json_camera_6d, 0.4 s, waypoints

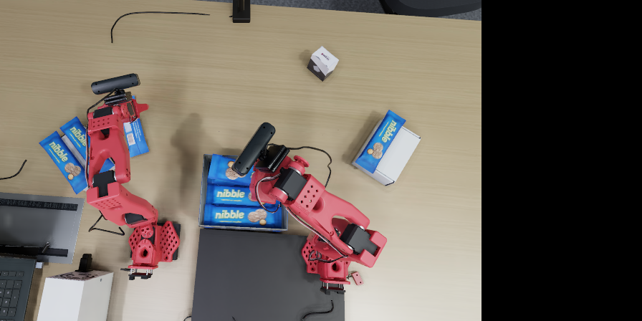R 26 31 545, -24 6 97, -19 98 -11, 35. L -258 -120 684, -13 -24 96, -98 15 -9, 48. Camera 700, 0 -25 -97
{"right": {"position": [0.026, 0.031, 0.545], "rotation": [0.950, 0.212, 0.227, -0.192, 0.976, -0.107], "gripper": 0.035}, "left": {"position": [-0.258, -0.120, 0.684], "rotation": [0.125, 0.959, 0.253, -0.984, 0.153, -0.092], "gripper": 0.048}}

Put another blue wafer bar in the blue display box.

{"right": {"position": [0.015, 0.046, 0.544], "rotation": [0.959, 0.140, 0.245, -0.115, 0.987, -0.110], "gripper": 0.028}, "left": {"position": [-0.276, -0.113, 0.700], "rotation": [0.192, 0.943, 0.272, -0.969, 0.226, -0.097], "gripper": 0.048}}
